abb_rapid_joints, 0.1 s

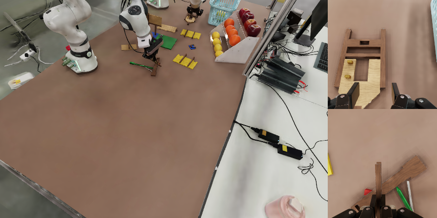R joints -8 4 44 -156 50 177 6, 389 -298 78, 20 25 -95, -30 -91 -30, 8. L joints -17 16 -13 -136 37 122 -158, 388 426 67, -10 56 -82, 98 18 0, 54. Camera 861 -1141 862, -23 53 -82, 88 47 6
T_ROB_R: MoveAbsJ [-7.8,4.3,43.8,-156.3,49.7,177.4,6.0], vmax, fine, tool0;
T_ROB_R: g_MoveTo 7.7;
T_ROB_L: MoveAbsJ [-16.9,16.3,-12.8,-135.6,36.6,121.7,-157.7], vmax, fine, tool0;
T_ROB_L: g_MoveTo 53.6;

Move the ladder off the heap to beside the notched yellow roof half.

T_ROB_R: MoveAbsJ [-18.7,10.8,52.0,-149.4,73.0,176.4,-22.8], vmax, fine, tool0;
T_ROB_R: g_MoveTo 0.0;
T_ROB_L: g_MoveTo 54.4;
